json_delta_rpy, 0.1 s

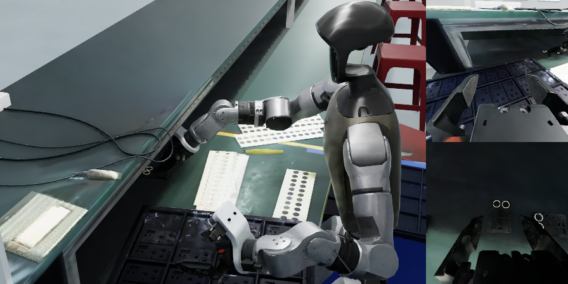R 451 -180 34, 72 -2 -69, -2 -100 1, 65. L 295 280 151, 88 -36 -31, -37 -93 1, 82. Camera 176 995 764, 10 -87 -49, -99 -12 0

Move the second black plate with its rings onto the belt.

{"right": {"position": {"x": -6.3, "y": 1.2, "z": 1.4}}}
